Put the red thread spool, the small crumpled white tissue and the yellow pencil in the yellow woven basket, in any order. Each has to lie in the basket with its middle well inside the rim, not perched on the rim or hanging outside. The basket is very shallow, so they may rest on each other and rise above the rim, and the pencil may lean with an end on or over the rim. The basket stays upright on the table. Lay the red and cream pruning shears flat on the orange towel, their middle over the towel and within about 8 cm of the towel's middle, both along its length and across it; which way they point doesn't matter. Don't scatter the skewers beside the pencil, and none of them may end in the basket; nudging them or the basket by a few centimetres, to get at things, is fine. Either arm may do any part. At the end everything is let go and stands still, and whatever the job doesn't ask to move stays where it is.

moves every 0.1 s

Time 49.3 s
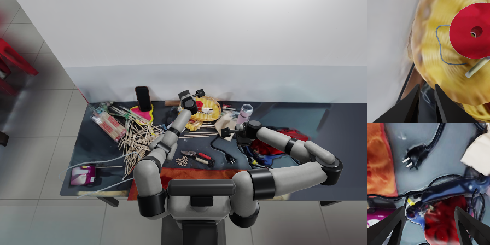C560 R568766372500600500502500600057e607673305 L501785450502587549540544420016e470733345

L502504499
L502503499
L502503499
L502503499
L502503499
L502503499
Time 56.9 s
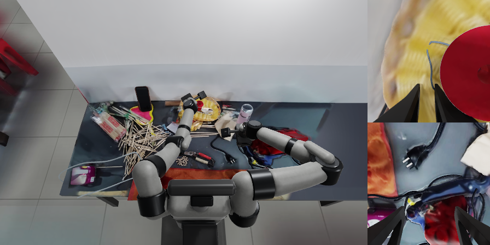C560 R568766372500600500502500600057e607673305 L507798454512587549547538421016e487724349

hold
hold
hold
hold
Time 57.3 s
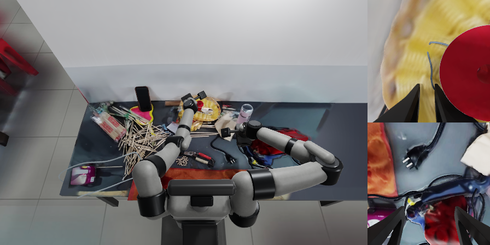C560 R568766372500600500502500600057e607673305 L508798454512587548547538420016e487724349

hold
hold
hold
hold
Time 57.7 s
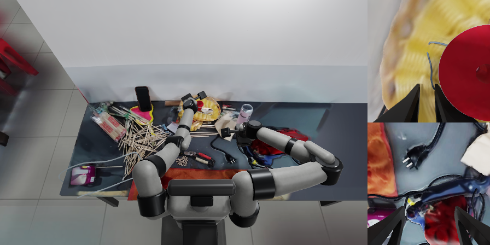C560 R568766372500600500502500600057e607673305 L508798454512587548547538420016e487725349

L500499500502500500495
L501501500503500499495
L498505499504499499495
L493510496503498499500
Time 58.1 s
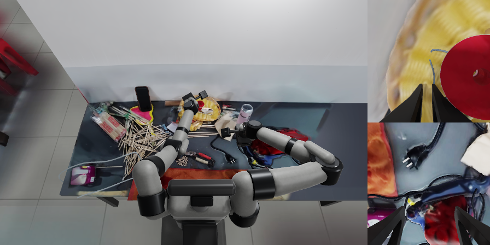C560 R568766372500600500502500600057e607673305 L509797455515584552547540421009e484730347

L495509494502498499500
L498504497503499499505
L498502499503499499505
L499504499
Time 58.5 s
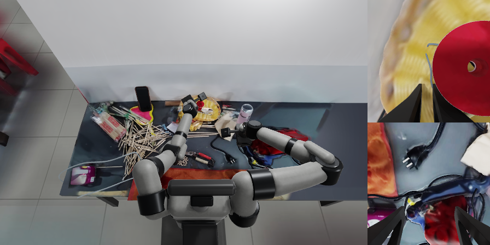C560 R568766372500600500502500600057e607673305 L509798454516582555548542423012e482736344

L499504500
hold
L500503499
L499503499
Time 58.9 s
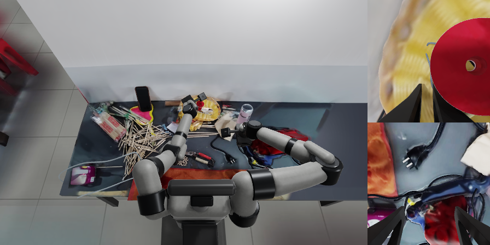C560 R568766372500600500502500600057e607673305 L509799454515582555548543423012e482736344

L499502500
hold
L499502500
L499503500
L499503500
L500502499
L499502500
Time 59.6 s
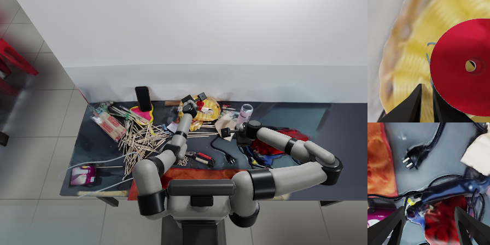C560 R568766372500600500502500600057e607673305 L509799454515582555548543424012e482735344

hold
L500502500500500501495
L499502500500500501495
L499502499500499500495
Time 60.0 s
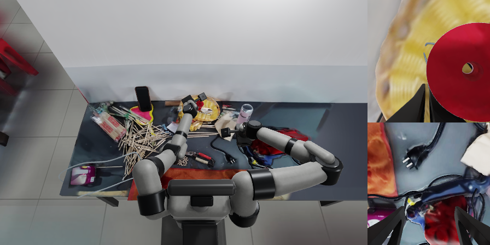C560 R568766372500600500502500600057e607673305 L509799454515582555548542423003e482735344

hold
hold
hold
hold
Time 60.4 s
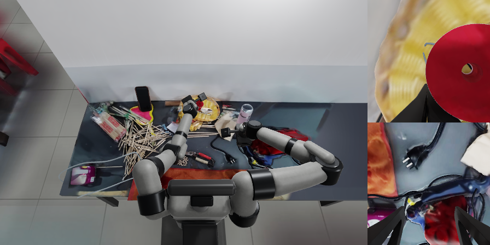C560 R568766372500600500502500600057e607673305 L509799454515582555548543423000e482735344

hold
hold
hold
hold
hold
L500500500
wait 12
L496496499
L493492498
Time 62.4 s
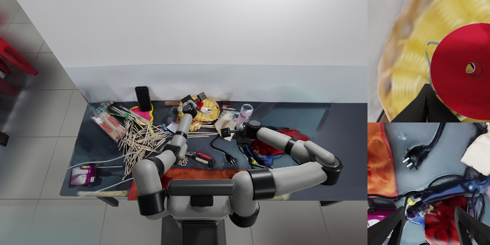C560 R568766372500600500502500600057e607673305 L508798454515581556549543425000e482736343

L490489498
L489492495
L486493494
L485493495
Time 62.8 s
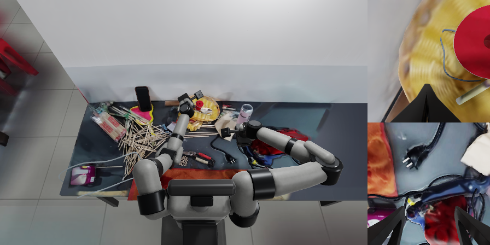C560 R568766372500600500502500600057e607673305 L502793453514581557550544425000e477741341

L485493496
L486493496
L487492496
L488491496
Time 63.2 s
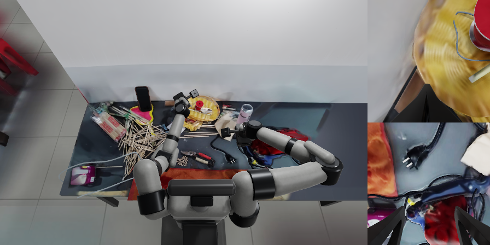C560 R568766372500600500502500600057e607673305 L496789453514581557550544425000e472743339

L494496496
L499500497
L504502497
L504501498
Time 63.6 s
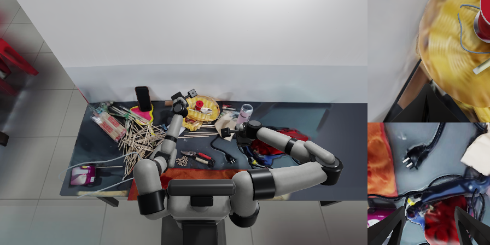C560 R568766372500600500502500600057e607673305 L494788452514581556550544425000e471744338

L504500498
L504500498
L504500498
L504500498
L504500498
L503501499
hold
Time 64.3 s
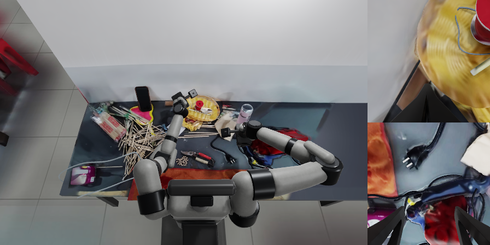C560 R568766372500600500502500600057e607673305 L495788452514581556549543425000e470744338

hold
R495500509502504502500 L494490492500501500511
R490500517503509503500 L486479485501502500511
R490501517503509503500 L483479487501502501508
R489503521503512504500 L486487486502508503507
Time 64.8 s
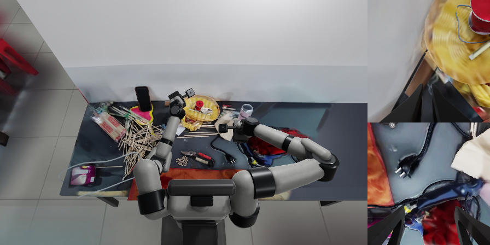C560 R565765376497600503509497600057e606675308 L491781449516580557548544424010e464747335

R486502528505516505500 L492489484504515504506
R482502533506518506500 L494489486506518505506
R481504529505517506500 L495492488505518506500
R483505529504518506500 L499494489505518505500
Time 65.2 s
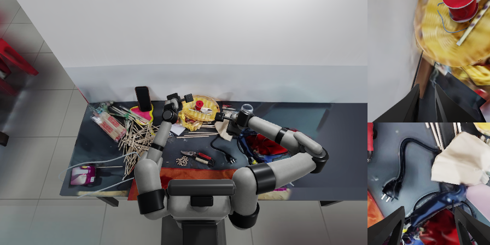C560 R558765390490599514537491593057e604684318 L490777442525578557525552418017e452750329

R481505530504518506500 L499493490505518505500
R480506531505517506505 L500494491505518505500e475494493
R479508529504517507505 L498494492505517505500e475492495
R487507515501510505500 L497495497504510503500
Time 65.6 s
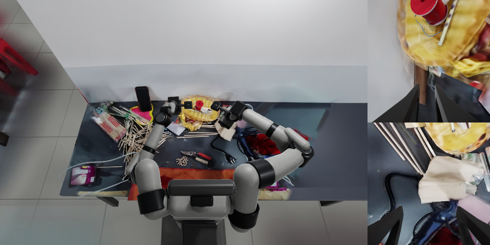C560 R551766402486596524557488581062e601696327 L490778437534578553502555417017e444749325

R487508516501510504500 L500490499506510503500
R485507524503515505500 L502488499507514503500
R486507519502511505500 L500490499505511503500
R483512514500509505500e485519513 L497492501505510503500
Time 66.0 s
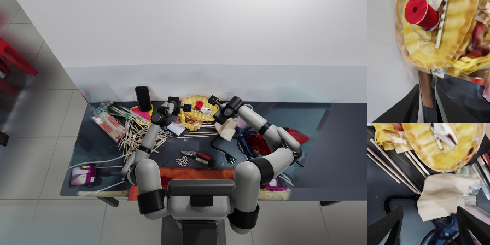C560 R546767410484594530570489571062e596706332 L492775435540576551487560421017e440747325

R484510523501514505500e480521515 L501492499506514503500
R484506521502511505500 L499493500505511503500
R479507519502510506500 L496495500505510503500
R482510524502513506500 L500493498506513503500
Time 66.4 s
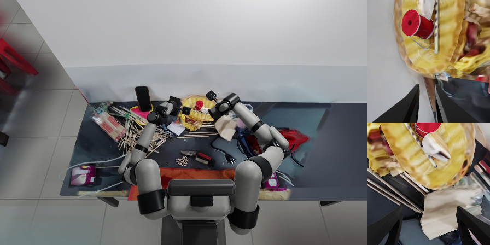C560 R541769418484592535580492560062e590712337 L493774434545575548474563427017e437745325

R483511520501511505500 L499494499505510503500
R478512518501510506500 L498493500504510503505
R479511525502512508500 L500493499505513503505
R480511522502511507500 L499493500505511503500
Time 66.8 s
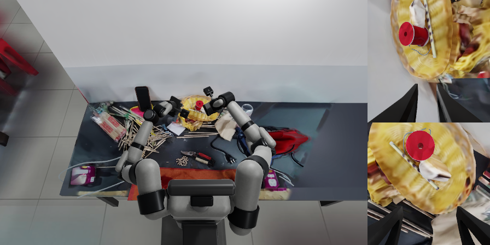C560 R533774429482590540590498544062e578721342 L494773432550575543458565437021e434741327

R480511520502510506500 L499493500505510502500
R482509521502510506500 L501494499504510502500
R483511517501509505500 L500495499504509502500e494486507
R484510512500507504500 L500494500504508502500e495487506
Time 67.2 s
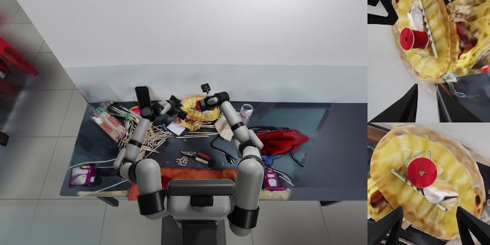C560 R527776437481587546595504532062e568728344 L493771431553574541449567446021e432738329

R490507505499504503500 L499495500502505501500
R494505505500503502500 L500496500502505501500
R496504508501504501500 L500497499503506501500
R496504508501504501500e482508501 L500496500503506501500
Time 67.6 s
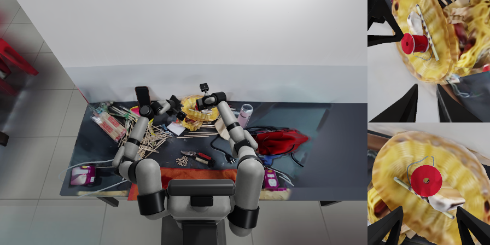C560 R525778440482586547596506527062e562730345 L494770430556574538444567451021e432736330

R494503506500503502500e482510500 L500497500502506501500
R492506502499502503500 L500497500502505501500
R491504502 L501497500503504501500
R495503503500502501500 L502497500503504501500
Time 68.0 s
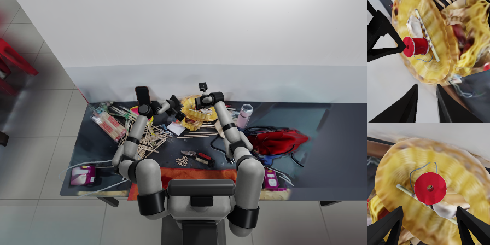C560 R523779441481586547597508524062e557732345 L494770429557574536441567455021e432734331

R499503503e488506499 L501498500502503501500
R499500502e488508498 L501497500502506502500
R496503497 L501496498503509503500
R496502498 L500496501503506502500
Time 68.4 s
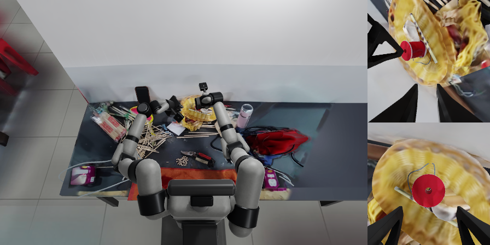C560 R523780442482586548597508523062e555734345 L493770428557575533436566461021e432733332

L502495502503503500500
L502498501
hold
hold
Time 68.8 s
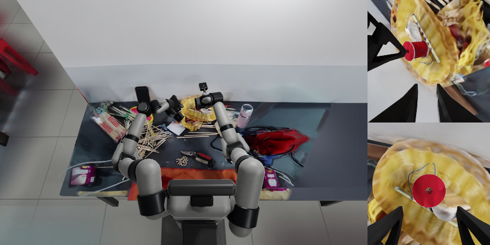C560 R523780442482586548597508523062e554733345 L494769429558574534436567462021e432732333

R497508506
R495515511
R496514510
R494509508
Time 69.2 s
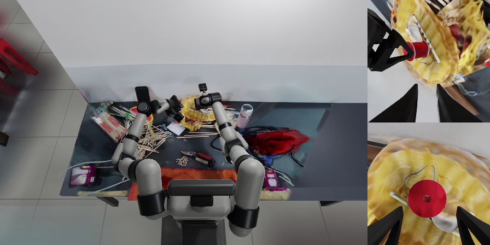C560 R522785445482586548597508522062e552730347 L494769429558574534436567463021e432732333

R494508508e487494504
R495508506e486496503
R495506504
R496508502
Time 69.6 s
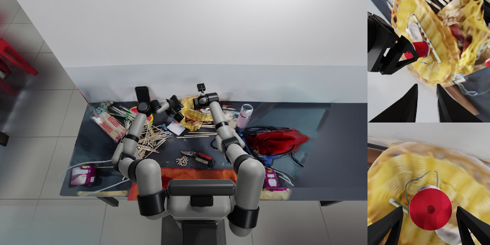C560 R520788447482586548597508523062e549728348 L494769429558574534435567464021e432732333

R499506504
R498503505
R497502504
R497503504
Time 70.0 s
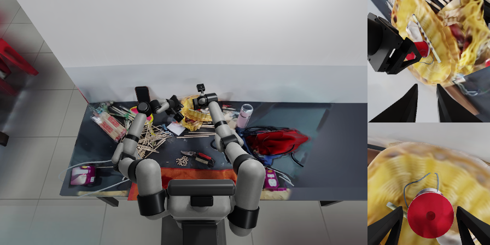C560 R520790448482586548597508523062e547726349 L494769429558574534435567464021e432732333

R499504504
R499502503
R498500502500500501490
R499499501500500501490
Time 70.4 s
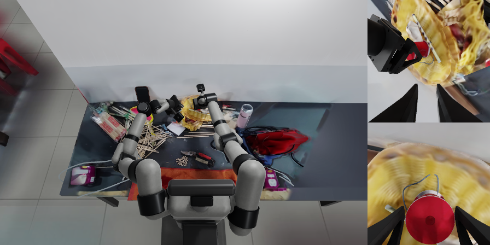C560 R520791449481586547597509523054e546724350 L494769429558574534435567464021e432732333

R500499501500500500481e498504499
R500500501500500500481e498505498
R497501499500500501481
R496501498500500501490
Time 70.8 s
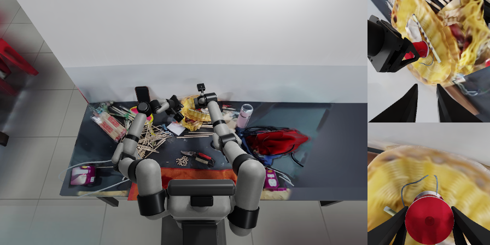C560 R520791449481586548597509522048e545724350 L494769429558574534435567464021e432732333

R499501499500500500490
R500500499500500499490
hold
hold
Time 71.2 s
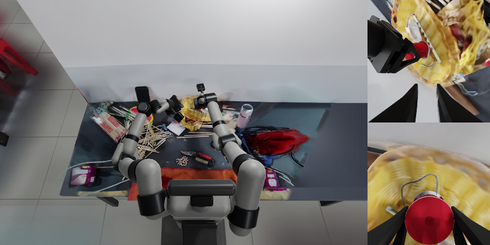C560 R520791449481586548597509523048e545725349 L494769429558574534435567464021e432732333

hold
hold
R497494499
R494487498
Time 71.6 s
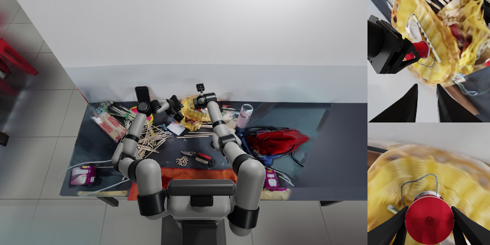C560 R519790449482586548597508522048e545726349 L494769429558574534435567464021e432732333

R496479497500499501490
R500475495
R507480491500499505490
R508487488500497508490
